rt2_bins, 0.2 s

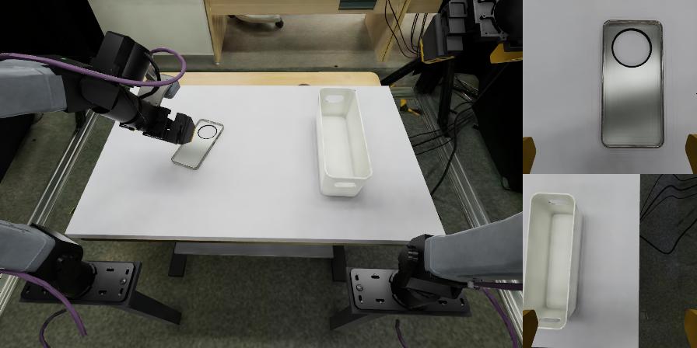R 281 -349 381, 47 2 -88, 3 -100 -1, 93. L 310 179 186, 48 -16 -86, -32 -95 0, 93. Camera -110 -56 625, 56 4 -83, 3 -100 -2

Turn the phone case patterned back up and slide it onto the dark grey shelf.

0 128 128 128 128 128 128 0 130 120 120 128 126 124 0
